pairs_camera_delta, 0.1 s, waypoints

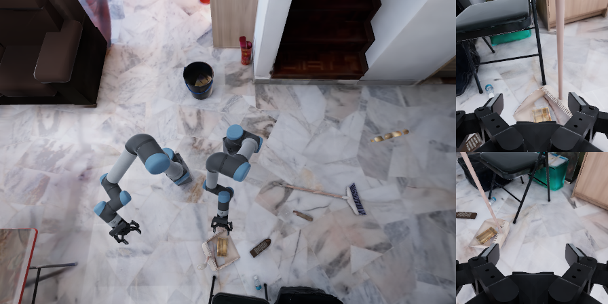R -580 530 1429, 50 76 42, -76 61 -21, 85. L -46 557 1594, -7 95 29, -98 -13 18, 85. Camera 2149, 0 -32 -95

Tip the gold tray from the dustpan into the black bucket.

R: position x=-1 y=+0 z=-1 rotation rx=+0.1 ry=+0.0 rz=-0.1 grip=+1 | L: position x=-69 y=+55 z=-30 rotation rx=-1.2 ry=-8.8 rz=+0.4 grip=+1
